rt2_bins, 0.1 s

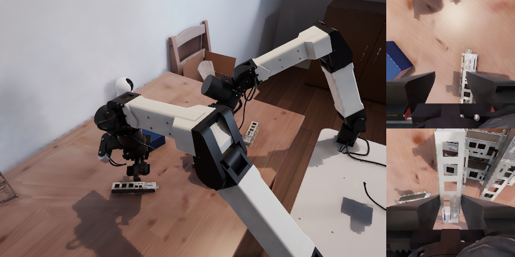R 374 62 89, 16 54 -83, -98 -5 -22, 28. L 487 219 79, 7 -26 -96, -57 78 -25, 51. Camera 92 581 628, 42 -66 -62, -85 -53 0

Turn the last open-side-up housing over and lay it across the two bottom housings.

0 128 129 126 122 132 126 255 129 131 126 135 126 128 104
